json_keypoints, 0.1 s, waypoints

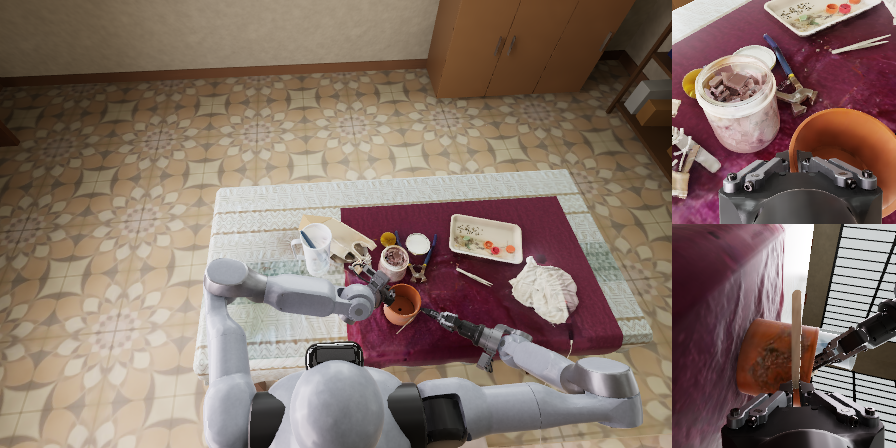R 345 -305 77, 56 81 -16, -7 24 97, 8. L 425 -215 72, 43 -49 -76, -76 -65 -1, 9. Camera -97 5 1281, 55 -3 -83, -7 -100 0
{"right": {"points": [277.4, -402.4, 95.9, 345.6, -307.9, 63.7, 343.5, -301.4, 90.6]}, "left": {"points": [374.0, -156.4, 163.3, 413.9, -225.0, 72.0, 436.3, -206.0, 72.3]}}

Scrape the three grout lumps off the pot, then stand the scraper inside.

{"right": {"points": [270.4, -397.0, 82.1, 343.6, -305.3, 55.2, 342.6, -300.9, 74.7]}, "left": {"points": [369.2, -156.1, 158.3, 410.8, -221.7, 66.3, 426.1, -208.9, 66.2]}}
